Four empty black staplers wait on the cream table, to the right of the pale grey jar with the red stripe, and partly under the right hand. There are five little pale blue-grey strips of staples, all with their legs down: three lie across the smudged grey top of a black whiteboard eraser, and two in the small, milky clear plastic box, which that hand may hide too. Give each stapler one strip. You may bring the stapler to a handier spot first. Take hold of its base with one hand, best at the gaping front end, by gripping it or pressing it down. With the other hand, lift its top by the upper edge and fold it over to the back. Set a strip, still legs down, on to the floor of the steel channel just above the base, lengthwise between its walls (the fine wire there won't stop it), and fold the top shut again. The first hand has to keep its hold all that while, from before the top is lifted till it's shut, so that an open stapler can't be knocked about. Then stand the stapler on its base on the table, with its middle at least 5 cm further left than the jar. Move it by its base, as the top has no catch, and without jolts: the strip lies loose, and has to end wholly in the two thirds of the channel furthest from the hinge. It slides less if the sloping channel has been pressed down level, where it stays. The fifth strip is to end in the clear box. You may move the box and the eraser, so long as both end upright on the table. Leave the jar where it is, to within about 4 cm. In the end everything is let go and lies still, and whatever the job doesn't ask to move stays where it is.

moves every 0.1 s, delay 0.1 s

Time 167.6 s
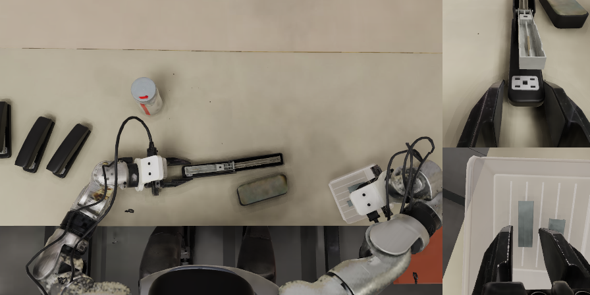C580 R581712257473595481459506591022e570659236 L490712271592538511512499401029e433682225

R499502500
R499502500500500501487
R499501500500500501487
R500501499499499501493
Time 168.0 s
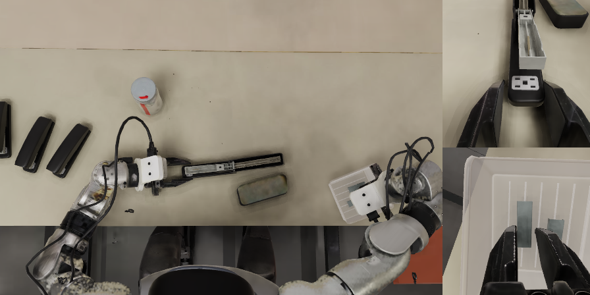C580 R581712257473595482459506591014e570659236 L490712271592538511512499401029e433682225

hold
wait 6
R501493500
R501484501
R499467503
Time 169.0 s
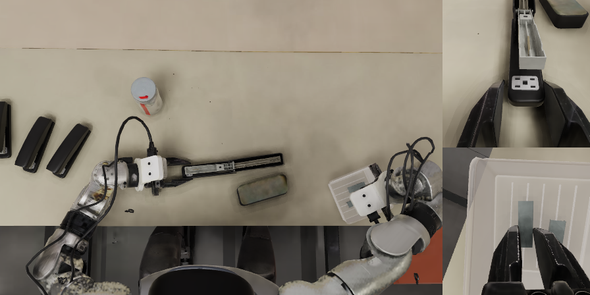C580 R581711256473594480458507591012e571657235 L490712271592538511512499401029e433682225

R496454506e514456482
R481463506502502500500
R465478506502503501500
R472492502
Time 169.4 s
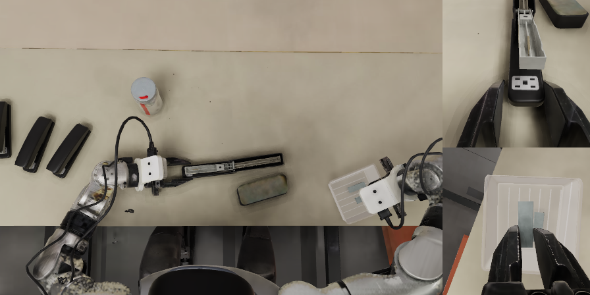C580 R578697258473595483460505592012e575644229 L490712271592538511512499401029e433682225

R469497505502502500500
R466496508504504499500
R460493510505504499500
R472496508503502499500
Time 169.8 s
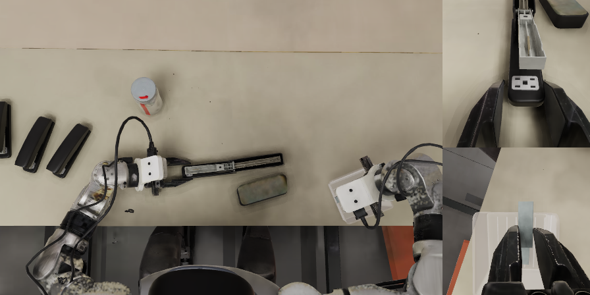C580 R567696259473595485463504593012e576637224 L490712271592538511512499401029e433682225

R472496509504503499500
R468494511504503498500
R459493512505503498500
R473495510504503498500
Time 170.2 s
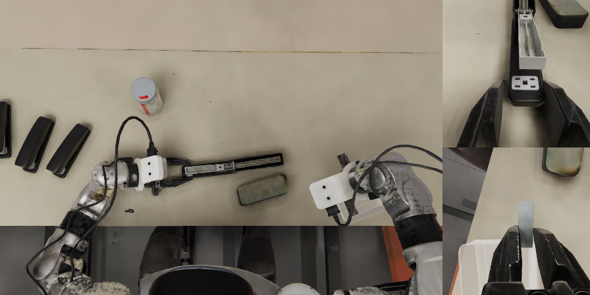C580 R556696260474596487466503594012e576635224 L490712271592538511512499401029e433682225

R472496509503503498500
R467495511504503498500
R457495512504503498500
R471495509503503499500
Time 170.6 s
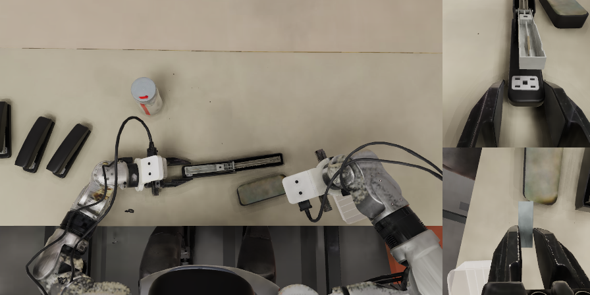C580 R545696262476597489470503595012e575636227 L490712271592538511512499401029e433682225

R472495509503503499500
R467494510504504499500
R457494511504504499500
R473494509503504499500
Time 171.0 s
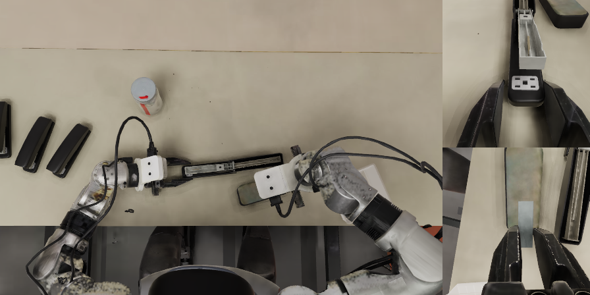C580 R536696264477597491472503596012e573637234 L490712271592538511512499401029e433682225

R474495509503504499500
R468495510503504499500
R457494511503503498500
R473493510503504499500
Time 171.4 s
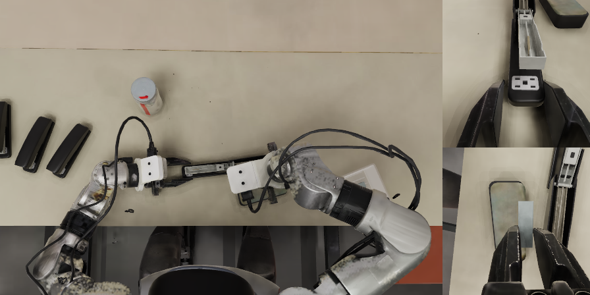C580 R525696266479597491476503597012e568639243 L490712271592538511512499401029e433682225

R474494511503505499500e479508520
R468495512503505499500e472510522
R459495512503504499500
R473493512503505499500
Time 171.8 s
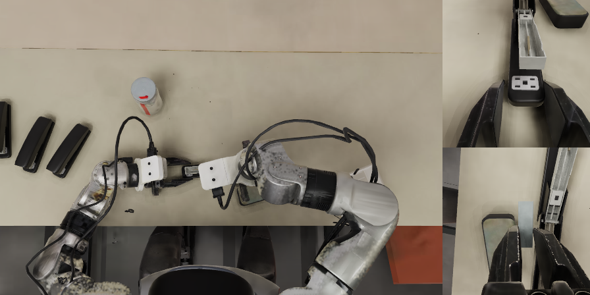C580 R511697267482598490479506598012e557643253 L490712271592538511512499401029e433682225

R477493512503505500500
R476493511502504500500
R474493510502502501500
R478493510502503501500
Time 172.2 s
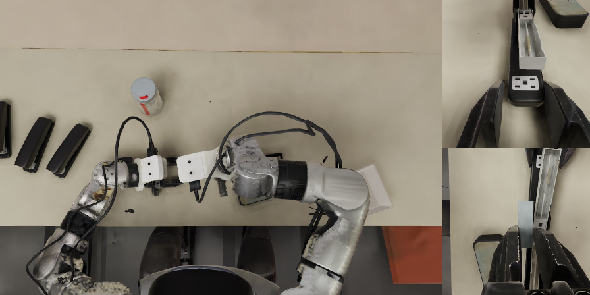C580 R503698269484598491483507598012e548645258 L490712271592538511512499401029e433682225

R482493508502502501500
R483493507503502501500
R488492507503501502500
R490495506503500502500
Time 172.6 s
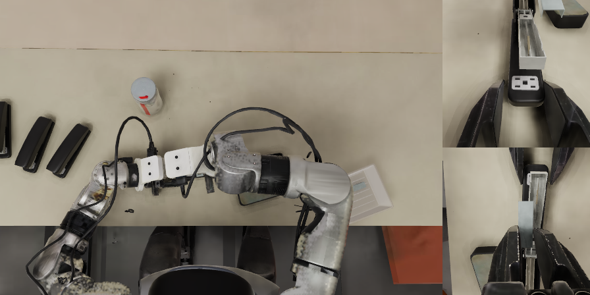C580 R499698270486599490486508599012e542645259 L490712271592538511512499401029e433682225

R490497506503500503500
R489499505503500502500
R490500504
R492499504
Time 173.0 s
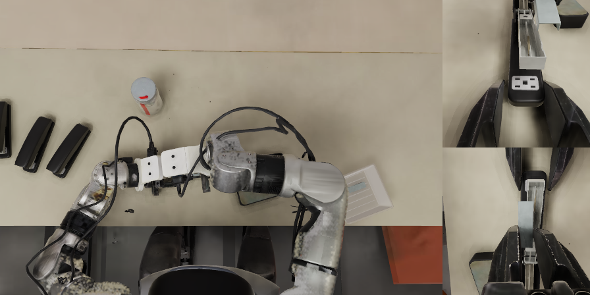C580 R497699270485598490487508599012e541646260 L490712271592538511512499401029e433682225

R494497505502500502500
R494495505503499502500
R493494504503499503500
R493494504503499502500
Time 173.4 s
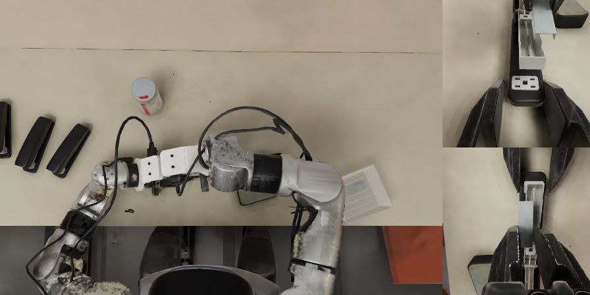C580 R497701270486598490488508599012e540647260 L490712271592538511512499401029e433682225

R493494504503499502500
R495494503
R497495503
R498497502
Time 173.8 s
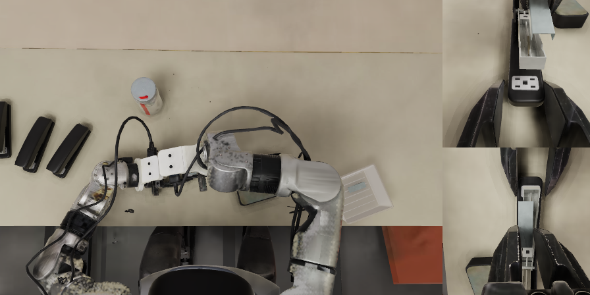C580 R496700271484598492487506599012e539647260 L490712271592538511512499401029e433682225

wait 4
R500501500499501500500
R501502501
R501503502498502500500
R501505501
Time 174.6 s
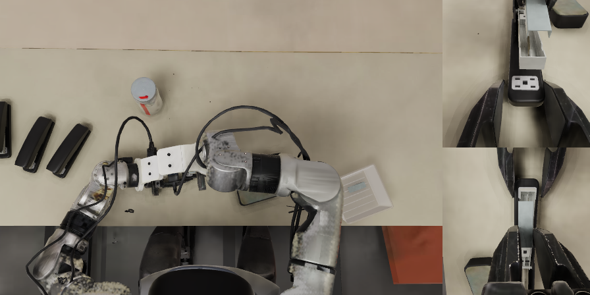C580 R495699272484598492487506599012e539647260 L490712271592538511512499401029e433682225

R502507501
R502508499
R502508498
R501508497
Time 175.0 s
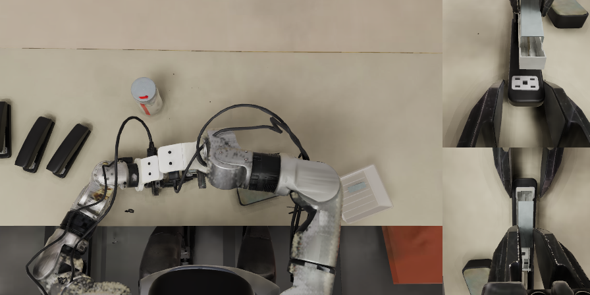C580 R495700272484598492488507599012e539647260 L490712271592538511512499401029e433682225

R501508498
R502507498
R502508500
R501508501
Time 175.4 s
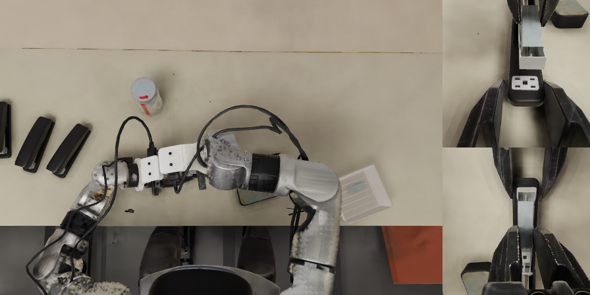C580 R495702272484598492488507599012e539649260 L490712271592538511512499401029e433682225

R501509501
R501508499
R502509499
R502511498
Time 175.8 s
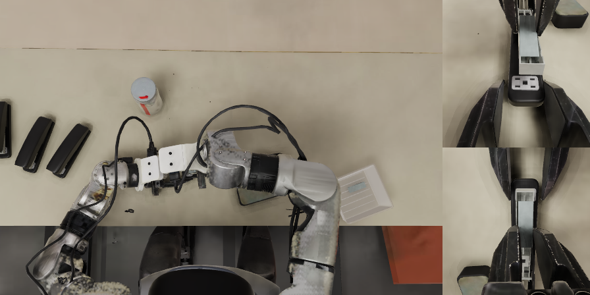C580 R495704272483598491488507599012e539650260 L490712271592538511512499401029e433682225

R503510498
R502507498
R502505499
R502504499
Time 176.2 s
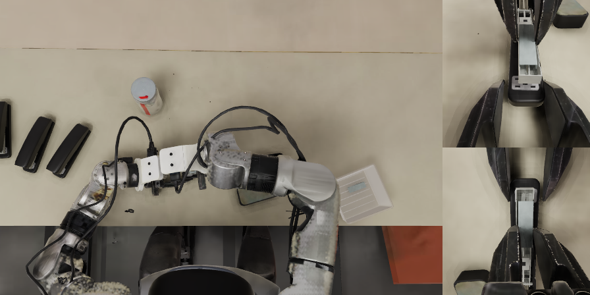C580 R495706272483598492488507599012e539651259 L490712271592538511512499401029e433682225

R502504498
R502504498
R502504498
R502503499
R501502499
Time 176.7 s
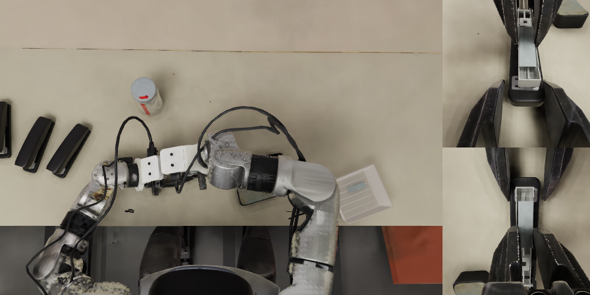C580 R496707272484598492489507599012e539651259 L490712271592538511512499401029e433682225

R501501499
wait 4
R500500498
hold
hold
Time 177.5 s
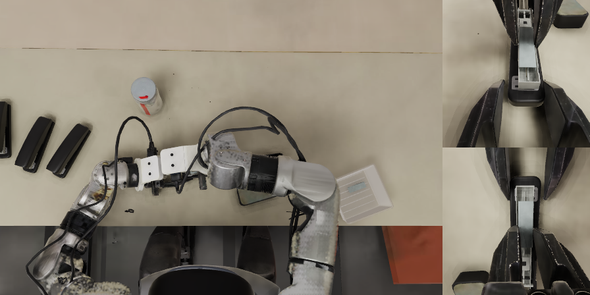C580 R496707272484598492488506599012e539651259 L490712271592538511512499401029e433682225

hold
R500500499499500500508
R500500499500500499508
R501500499500500499505
